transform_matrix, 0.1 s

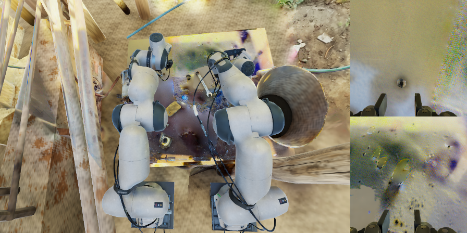R 788 -236 127, 61 7 -79, 12 -99 0, 35. L 799 176 68, 11 1 -99, 27 -96 2, 39. Camera 75 25 1150, 34 6 -94, 2 -100 -6
right matrix: 0.783 0.122 0.610 0.788 0.097 -0.992 0.075 -0.236 0.614 0.001 -0.789 0.127; gripper: 0.035
left matrix: 0.956 0.272 0.110 0.799 0.272 -0.962 0.008 0.176 0.108 0.022 -0.994 0.068; gripper: 0.039

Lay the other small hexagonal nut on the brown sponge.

right matrix: 0.783 0.122 0.610 0.788 0.097 -0.993 0.074 -0.236 0.614 0.001 -0.789 0.127
left matrix: 0.954 0.284 0.099 0.810 0.286 -0.958 -0.005 0.180 0.093 0.033 -0.995 0.051; gripper: 0.038
